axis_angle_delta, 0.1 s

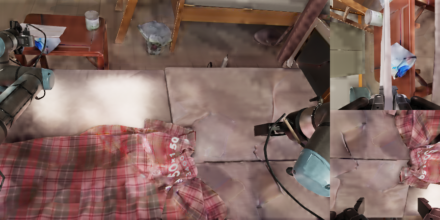R 376 -422 417, 47 1 -88, -3 100 0, 87. L 991 413 248, 87 0 -49, -49 0 -87, 15. Camera -7 1 993, 62 -17 -77, -10 -99 13

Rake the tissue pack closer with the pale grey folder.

right gripper: 8.7
left position: -0.9 0.4 0.2; rotation: 0.11 -0.99 0.08 0.2; gripper: 0.0
